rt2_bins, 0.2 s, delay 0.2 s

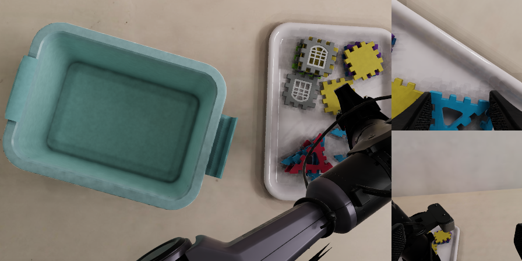R 188 -281 225, 99 11 -12, 9 -99 -12, 100. L 307 -190 26, 18 -27 -95, -83 -56 0, 52. Camera 264 103 729, 5 -6 -100, 3 -100 7

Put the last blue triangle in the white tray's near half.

0 128 128 128 128 128 128 0 128 127 129 127 128 128 131
